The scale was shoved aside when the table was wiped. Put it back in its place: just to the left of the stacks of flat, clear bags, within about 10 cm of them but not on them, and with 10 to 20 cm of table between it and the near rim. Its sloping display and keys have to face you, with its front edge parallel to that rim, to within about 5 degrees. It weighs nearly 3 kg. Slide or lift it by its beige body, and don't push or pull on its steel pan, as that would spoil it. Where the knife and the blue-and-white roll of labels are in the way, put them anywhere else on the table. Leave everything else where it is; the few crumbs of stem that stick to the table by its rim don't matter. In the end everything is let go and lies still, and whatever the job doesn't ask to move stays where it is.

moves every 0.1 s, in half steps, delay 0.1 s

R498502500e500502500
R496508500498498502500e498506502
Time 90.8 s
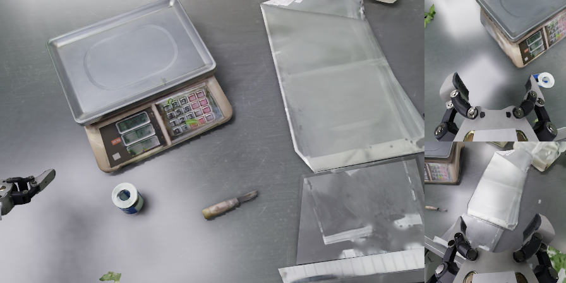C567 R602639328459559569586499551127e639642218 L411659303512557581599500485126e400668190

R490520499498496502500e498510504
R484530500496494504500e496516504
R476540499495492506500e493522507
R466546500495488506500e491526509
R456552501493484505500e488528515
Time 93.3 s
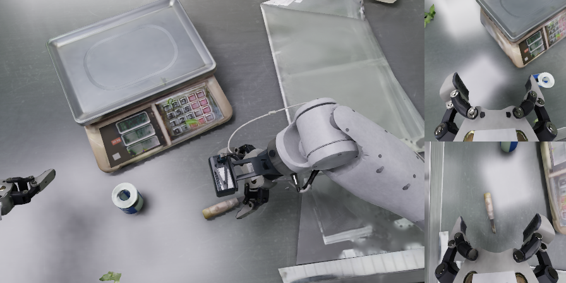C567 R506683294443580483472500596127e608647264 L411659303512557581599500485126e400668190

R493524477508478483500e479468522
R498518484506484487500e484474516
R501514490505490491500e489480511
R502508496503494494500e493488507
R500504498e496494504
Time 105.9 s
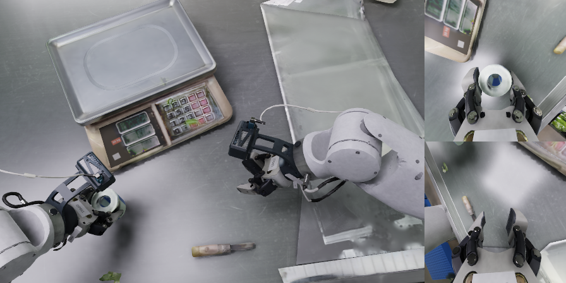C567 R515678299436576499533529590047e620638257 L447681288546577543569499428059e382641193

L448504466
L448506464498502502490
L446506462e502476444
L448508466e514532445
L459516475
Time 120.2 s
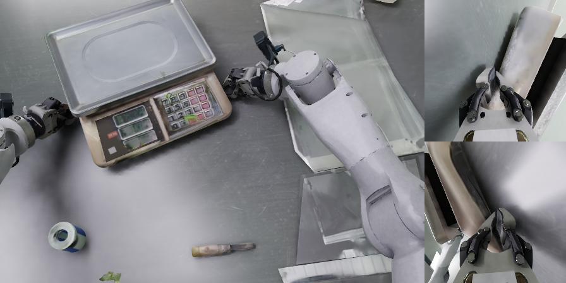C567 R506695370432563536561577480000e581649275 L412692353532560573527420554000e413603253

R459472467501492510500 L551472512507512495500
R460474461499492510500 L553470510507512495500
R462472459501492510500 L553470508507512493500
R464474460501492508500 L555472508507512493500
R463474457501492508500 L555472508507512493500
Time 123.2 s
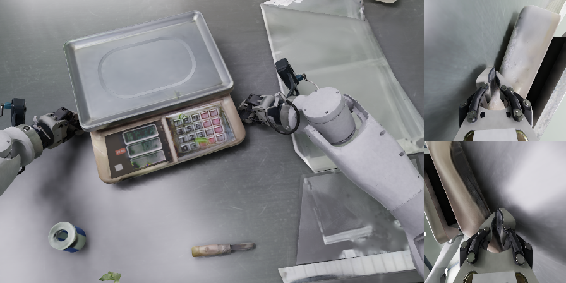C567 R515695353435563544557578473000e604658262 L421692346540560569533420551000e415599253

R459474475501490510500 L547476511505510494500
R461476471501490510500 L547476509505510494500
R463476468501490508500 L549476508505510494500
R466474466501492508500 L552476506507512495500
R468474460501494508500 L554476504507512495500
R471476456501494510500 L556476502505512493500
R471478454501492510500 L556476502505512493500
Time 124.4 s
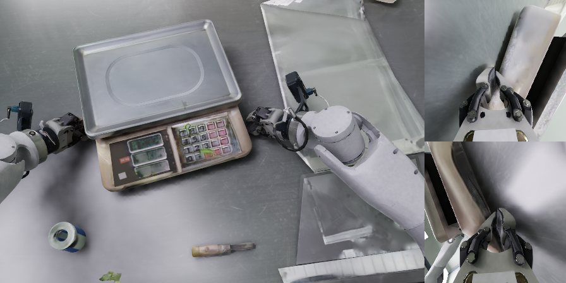C567 R521695344438562548555578470000e612660254 L425692342544560567536420549000e415597253

R475478457501494508500 L557476498507512493500
R475478457501494508500 L557478498505514494500
R473480455501494508500 L557476498505514494500
R475478455501494508500 L557476498505512494500
R475480455501494508500 L557478496505512493500
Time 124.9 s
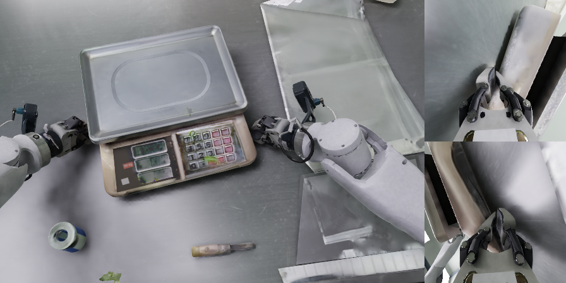C567 R524695339440562550554578469000e617659250 L429692340546561565537420548000e416595253

R475480455501494508500 L557478498507514493500
R475478455499494508500 L555478498507514495500
R475478457499494510500e517488488 L555478496505512494500
R477478459501496510500e517486488 L555478496505512494500
R477480459503496508500 L555480496505512494500
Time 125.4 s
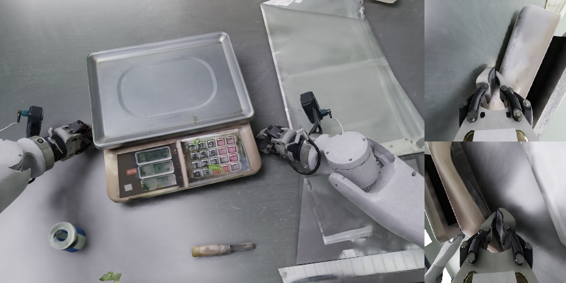C567 R527695333441562552553578466000e622657246 L432693337548560564539420546000e417594253

R475480457501494508500 L555480498505512494500
R475480455501494508500 L555480496505514494500
R477478457501496508500 L555478496505514493500
R477478459501496508500 L555478496505512493500
R476478461501496508500 L555478494505512494500
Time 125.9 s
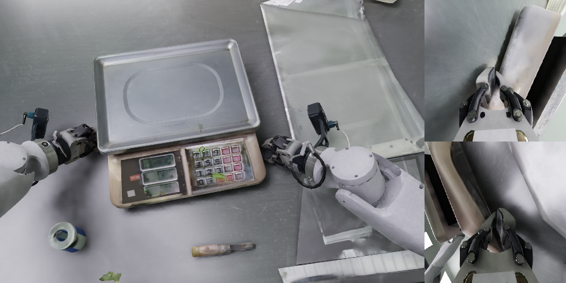C567 R529695328443562554552578465000e626655242 L435693335550560562540420545000e417593253

R479480459501496508500 L555480494505514494500
R479478459501494508500 L555480494505514494500
R478478461501494508500 L555480494505512493500
R478478463503496510500 L553480492505512493500
R478478461503498510500 L553480492505512494500
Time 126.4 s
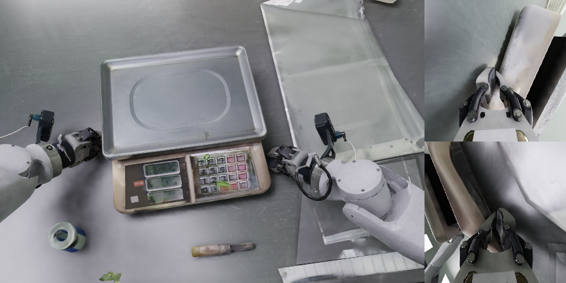C567 R532695323445562556551578464000e629653237 L438693333552560561541420543000e418592253

R479480459501496508500 L553482492505512494500
R478478461501496508500 L553482494505514494500
R478478461501496508500 L553482492503514494500
R480478461501496508500 L553482492503512494500
R480480465501496508500 L553482492503512492500
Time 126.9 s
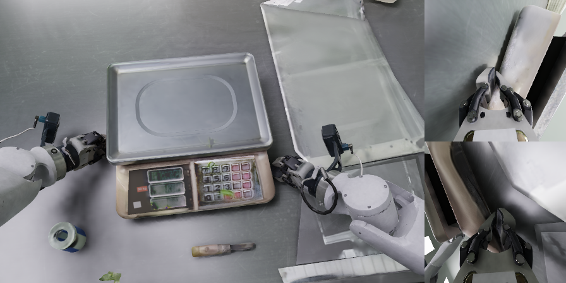C567 R535695317447562557550578462000e632650233 L441693331554560559543420542000e419591253

R478480467501496508500 L551482492505512493500
R477478471503496508500 L549480494505512494500
R475478475503496508500 L547482495505510494500
R472482481503494508500 L542486499505510493500
R470486484503494508500 L540492501505510493500
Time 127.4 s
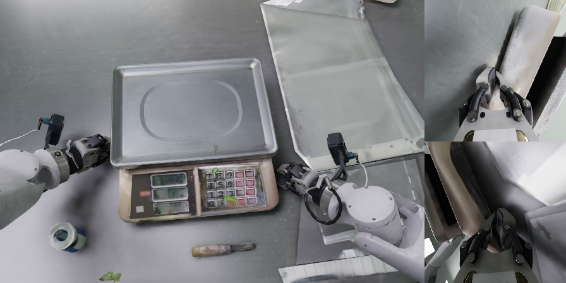C567 R537695314448562559549578461000e634648230 L443693329555560558544420541000e420591253

R469490486505494507500 L538494498505508493500
R471492489505494507500 L538496498505508493500
R475490489503494506500 L534496498505508494500
R477490491501494506500 L530496497503506494500
R483492494499496506500 L524494499500506496500e492502497
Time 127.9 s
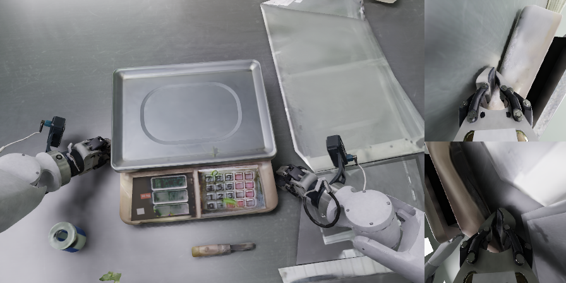C567 R537697313448562559550578462000e634648230 L443696329556559558544419540000e419593254

R487494494500498504500 L518494500500504498500
R492494497502498502500 L510494501500500498500
R496494500502500500500 L504496502
R498494500 L504494502
R502490502 L500492504
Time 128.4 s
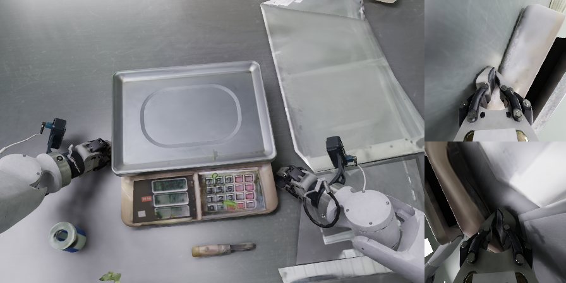C567 R537698313448562559550578462000e634648230 L443696328556559558544419540000e418593253

R506490503 L494494501500498500500
R510492501 L490494501
R514494502 L488496501
R514496502498500498500 L484498498
R510498501 L488500499
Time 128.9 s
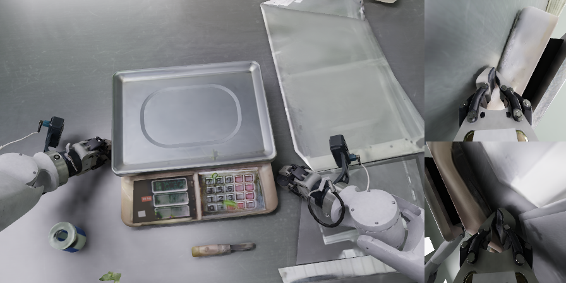C567 R539696313447562559549578462000e635646229 L441695328556559558543419540000e418593253

R506498503 L492500499
R504500502
R504500502
R504502502
R504502500
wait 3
R522480503500500498540 L480482498500500500540
R540462505500500498540 L460462495500500500540
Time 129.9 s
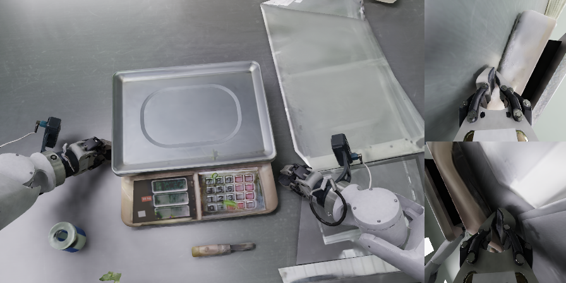C567 R542694314448563558550577462019e637641226 L438692328556559558543419540020e415590250

R558444507502502500540 L440444495502498500540
R564438501502502500534 L435438490502498500534
R566440500504500498521 L435442486500500502521
R561444497502500500510 L439446485500500502510
R551458496 L451458488e468482462
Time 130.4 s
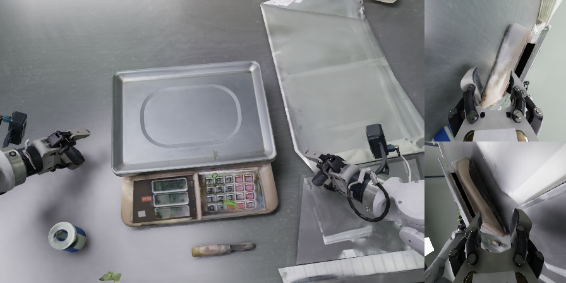C567 R557681313448562559550578462062e640628218 L423679324556560557544420541063e410584243

R539468496 L461468489e471488469
R520484498 L482480498
R506494501 L496492502
hold
hold
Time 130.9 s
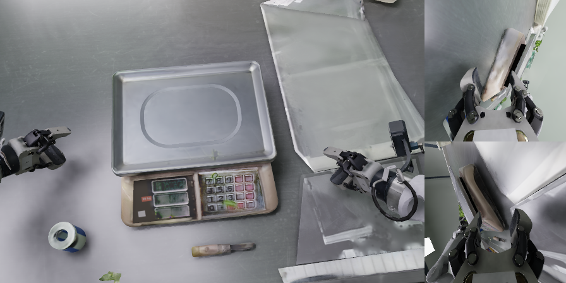C567 R561678313449562559550578462062e641622214 L420676323556559558544420540063e407582239

hold
hold
hold
hold
hold
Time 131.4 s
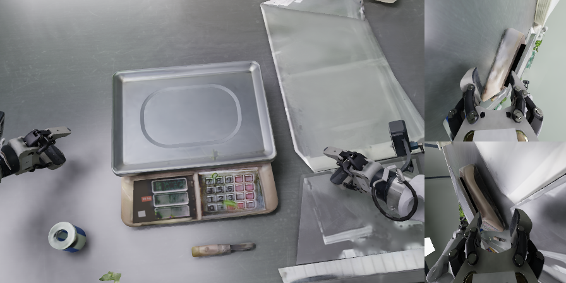C567 R561678313448562559550578462062e641622214 L420676323556559558544420540063e407582239

hold
hold
hold
hold
hold
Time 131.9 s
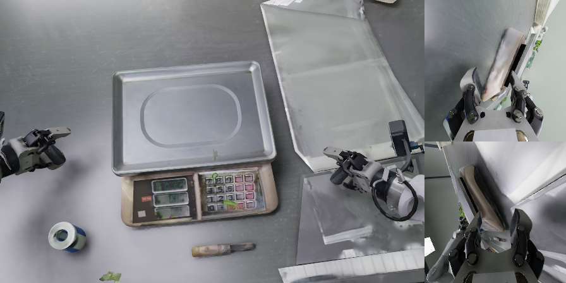C567 R561678313448562559550578462062e641622214 L420676323556559558544420540063e407582239

done
